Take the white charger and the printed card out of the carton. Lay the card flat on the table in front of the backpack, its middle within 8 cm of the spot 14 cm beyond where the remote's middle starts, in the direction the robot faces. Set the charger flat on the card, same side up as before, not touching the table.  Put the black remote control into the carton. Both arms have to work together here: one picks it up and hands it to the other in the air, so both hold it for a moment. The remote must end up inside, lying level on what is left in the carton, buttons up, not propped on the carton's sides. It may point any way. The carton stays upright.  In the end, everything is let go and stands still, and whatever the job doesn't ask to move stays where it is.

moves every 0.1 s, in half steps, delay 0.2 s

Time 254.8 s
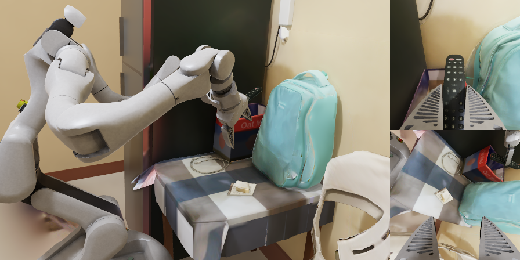C520 R542587486531576557555437554104e451562397 L565589617581548534540496409051e429588583

L516510513491488516490e542448513
L510506508494488515490e538450512
L505506504494490515490e531456509
L501504503495492513490e527460507
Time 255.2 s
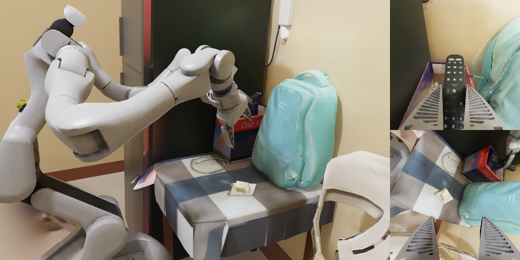C520 R542587486531576557555437554104e451562397 L569594620571559538550495414051e438577585

L500500500496496509490e519468506
L501498498495498507490e514476504
L499500497e510484502
L502500496e504494500
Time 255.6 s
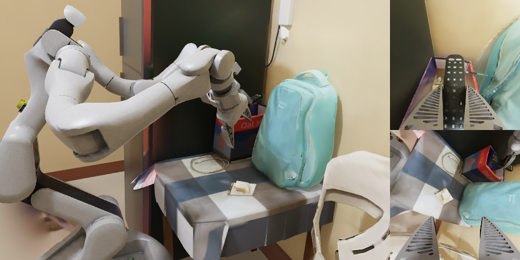C520 R542587486531576557555437554104e451562397 L568595621564566539555497416051e442570587

hold
hold
hold
hold
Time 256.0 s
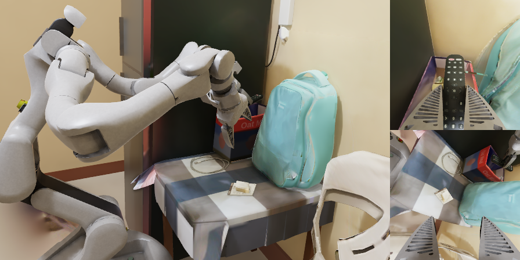C520 R542587486531576557555437554104e451562397 L569595621563567539555497417051e443569587

L502506501499498502490e503496499
L507522505498498504490e506490502
L512542512497498507490e508484508
L515560517494500508490e510476513
L515572521494500510490e511472515
L512582522493500512490e512464518
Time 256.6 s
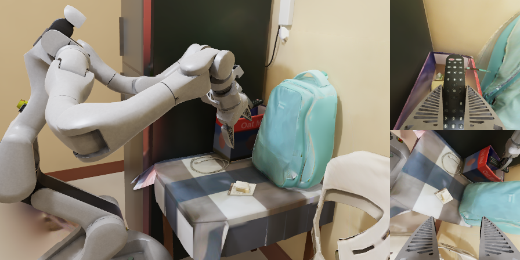C520 R542587486531576557555437554104e451562397 L570602622560571538555498417051e445566588

L509584519493500512490e514460519
L502580520495502511490e512460518
L498576516495504511490e510462517
L493568512495504511490e508462516
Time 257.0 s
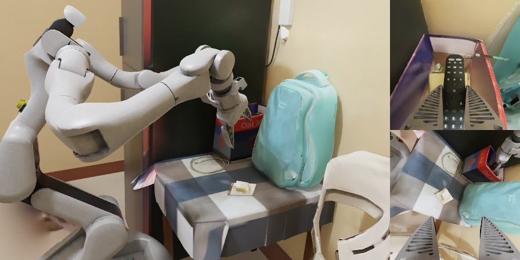C520 R542587486531576557555437554104e451562397 L572620625553578533555499416051e447560591

L492554503497504507490e507468514
L495538502498504506490e504478512
L495524507e501486507
L505502493e501496503
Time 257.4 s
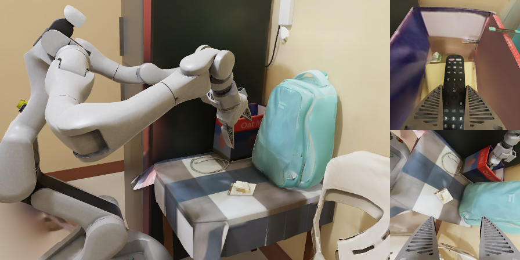C520 R542587486531576557555437554104e451562397 L569634627548583530552500415051e448554594

hold
hold
hold
hold
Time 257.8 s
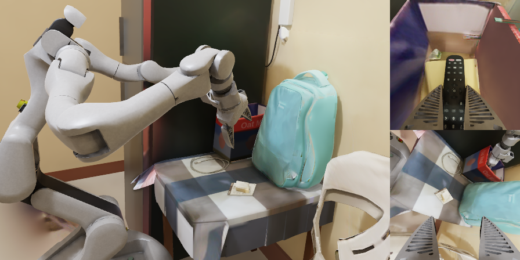C520 R542587486531576557555437554104e451562397 L569635627548583529551500414051e449552594

L501500503500500500532
L501500503500500500532
L500500500498500499527e498506499
Le498508499
L498502495
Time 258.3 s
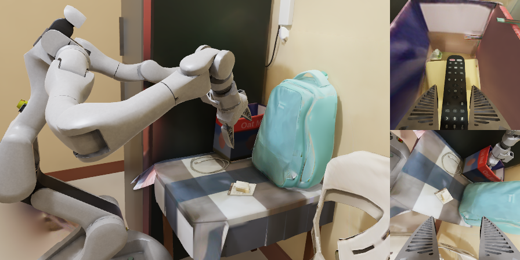C520 R542587486531576557555437554104e451562397 L569635627548583529552500414079e449551594

L499502497
hold
hold
hold
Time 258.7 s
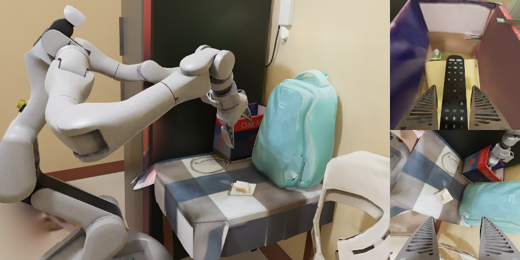C520 R542587486531576557555437554104e451562397 L569636627548583528551500414080e449552594

hold
hold
hold
hold
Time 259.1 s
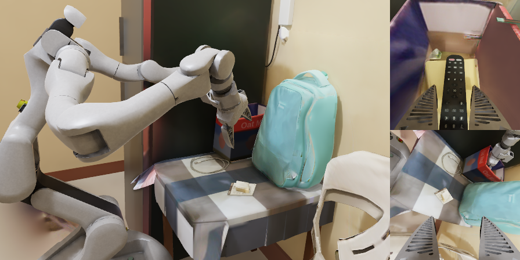C520 R542587486531576557555437554104e451562397 L569636627548583528551500414080e449552594

L502498501e499510497
L505494504503500497500e495516496
L513486495503502493500e493526495
L503488519505500493500e489536495
L506482518506500492500e489538491
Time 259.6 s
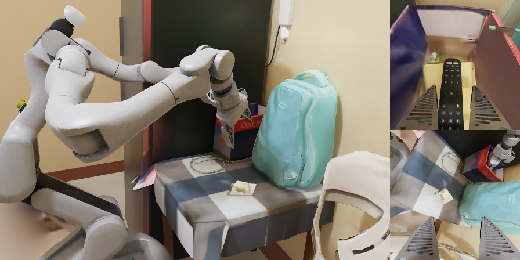C520 R542587486531576557555437554104e451562397 L572633626550581529551499414080e449553593

L511472511506502490500e486544486
L508468508507502488500e483550484
L504462502508502486500e477558482
L498458499507502483500e472562480
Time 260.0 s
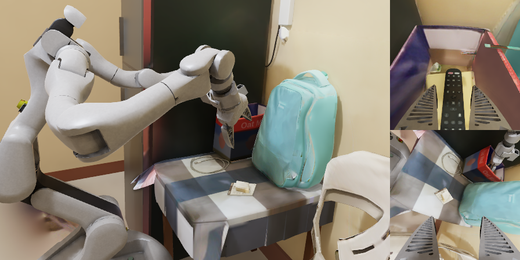C520 R542587486531576557555437554104e451562397 L575626629557576532549500413080e446561592

L491452496507502483500e468562478
L482448492509502484500e466562477
L475446487508502482500e462562476
L467444486508502482500e459560474
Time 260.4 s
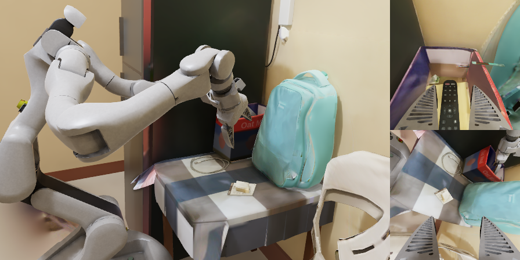C520 R542587486531576557555437554104e451562397 L576614627568565534547498412080e440573588

L459446485507500483500e459554472
L455446483504500484500e461550473
L450448486504500484500e461544475
L447450487504500486500e461540475
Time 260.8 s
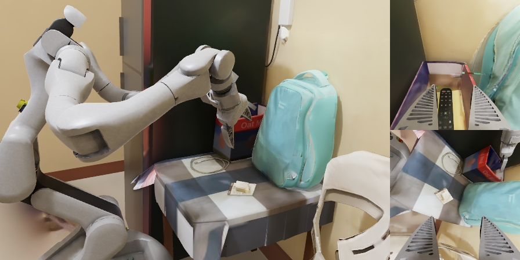C520 R542587486531576557555437554104e451562397 L572599621577553535543496410080e433584583

L448458489503498488500e463534478
L451464493502498490500e467530480
L456472497501498492500e472524484
L464482504500498494500e479518487
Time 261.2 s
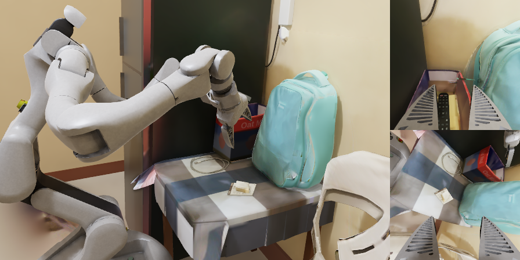C520 R542587486531576557555437554104e451562397 L563587614584542534541494409080e426591578

L476494512e486510492
L484506517e495504496
L490508520
L490508520
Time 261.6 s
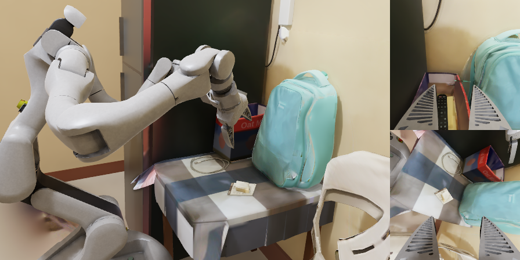C520 R542587486531576557555437554104e451562397 L559582612586538534539492408080e422594576

L492508520
L492508520
L494506515
L497504507
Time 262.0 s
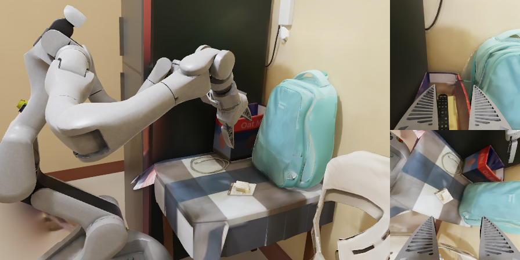C520 R542587486531576557555437554104e451562397 L558582613586539534540493409080e422594576

L498504506
L498502504
hold
hold
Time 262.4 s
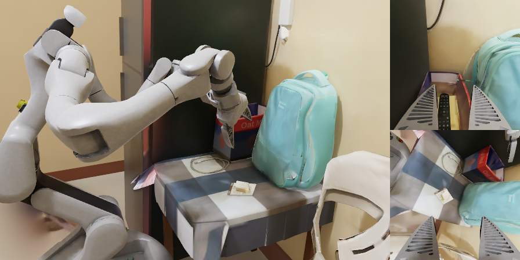C520 R542587486531576557555437554104e451562397 L558583614585539535541493409080e422594576

hold
hold
hold
hold
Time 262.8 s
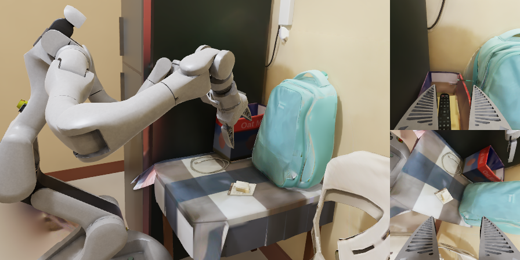C520 R542587486531576557555437554104e451562397 L558583614585539535541493409080e422594576

hold
hold
hold
hold
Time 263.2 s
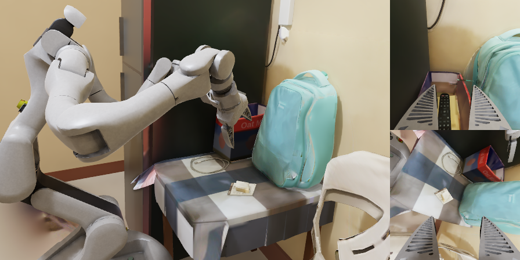C520 R542587486531576557555437554104e451562397 L558583614585539535541493409080e422594576

hold
hold
hold
hold
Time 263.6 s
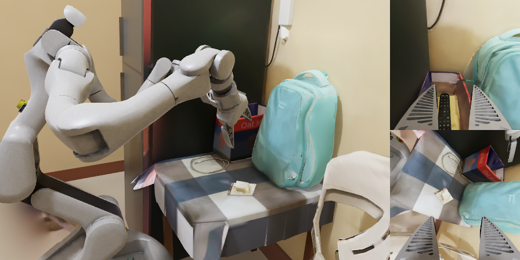C520 R542587486531576557555437554104e451562397 L558583614585539535541493409080e422594576

done
